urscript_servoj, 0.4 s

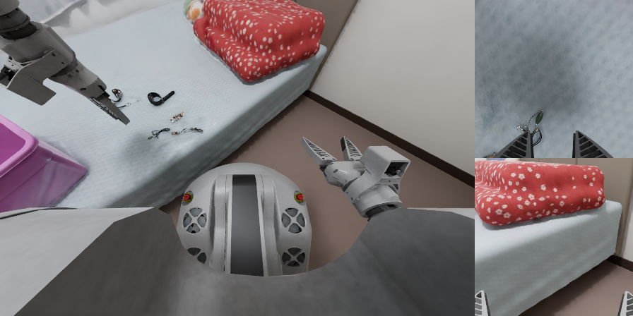R joints -148 6 8 -168 6 0 7, 287 -258 121, 94 0 -34, 0 -100 1, 119. L joints -113 1 -152 -121 56 -16 35, 371 431 140, 10 5 -99, 45 89 9, 36. Base. Head 0 62. Camera 35 25 482, 46 0 -89, 0 -100 0
servoj([-2.5872, 0.0998, 0.1449, -2.9374, 0.1131, 0.0003, 0.1275]) # right
rq_move(2) # right
servoj([-1.9789, 0.0105, -2.6551, -2.1159, 0.9833, -0.2874, 0.6045]) # left
rq_move(179) # left
set_base([0.000, 0.000, 0.0000])
set_head([0.0000, 1.0873])

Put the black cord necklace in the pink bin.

servoj([-1.8466, 0.0058, -2.7376, -2.0331, 1.0570, -0.1951, 0.6464]) # left
rq_move(178) # left
set_base([0.000, 0.000, -0.0006])
set_head([0.0000, 1.0861])
